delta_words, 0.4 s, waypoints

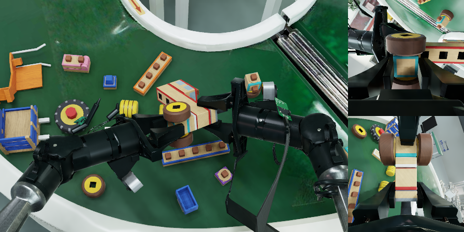R 54 824 405, -85 36 38, -9 -81 58, 31. L 4 799 365, 88 26 40, -47 55 69, 31. Camera 1019, 0 90 43, 100 0 0

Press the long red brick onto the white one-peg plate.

R right 2 up 3 tipaway 0 close 31 L right 1 up 3 near 1 tipaway 1 close 31
